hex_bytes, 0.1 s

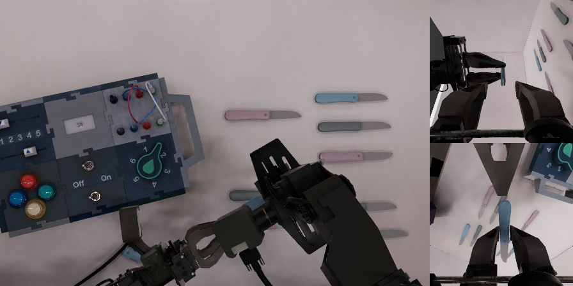R 164 650 -19, 0 100 0, -50 0 87, 19. L 97 652 -66, 84 0 54, 1 100 -1, 44. Camera 844, 11 99 9, 99 -11 0

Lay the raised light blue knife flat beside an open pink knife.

79A88083B80180484CFFF8098047D48008008005C2
